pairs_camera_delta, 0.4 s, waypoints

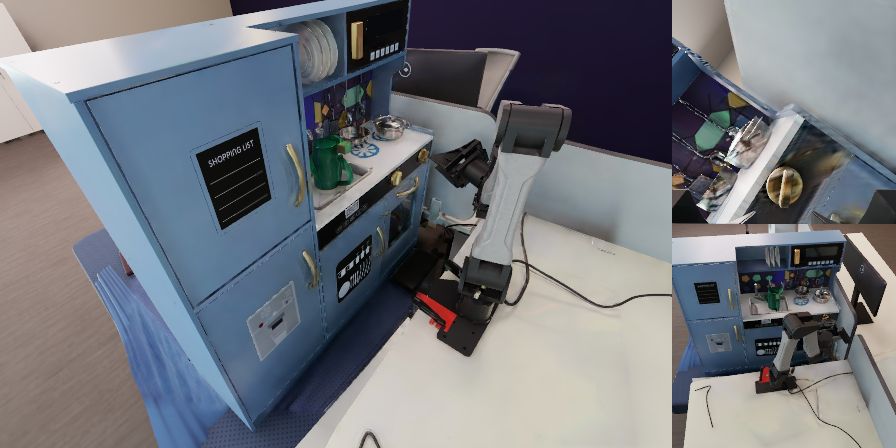R 272 -163 885, -42 -62 66, 53 42 74, 45. Camera 599, -6 -76 -65

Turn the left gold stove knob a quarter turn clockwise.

position x=-52 y=+50 z=-54 rotation rx=+16.7 ry=+5.3 rz=-30.6 grip=-1
